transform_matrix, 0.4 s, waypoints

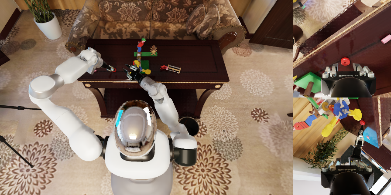R 535 125 224, 68 72 -11, -59 46 -66, 26. L 663 257 36, 42 -28 -86, 54 84 -1, 49. Camera -162 -37 1054, 49 1 -87, 3 -100 1
right matrix: 0.428 -0.592 0.683 0.535 -0.514 0.462 0.723 0.125 -0.743 -0.661 -0.106 0.224; gripper: 0.026
left matrix: -0.730 0.538 0.422 0.663 0.461 0.843 -0.277 0.257 -0.505 -0.008 -0.863 0.036; gripper: 0.049

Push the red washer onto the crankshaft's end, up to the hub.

right matrix: 0.429 -0.592 0.682 0.535 -0.513 0.462 0.723 0.125 -0.743 -0.660 -0.105 0.224
left matrix: -0.731 0.537 0.421 0.674 0.460 0.844 -0.276 0.251 -0.503 -0.008 -0.864 0.015; gripper: 0.052
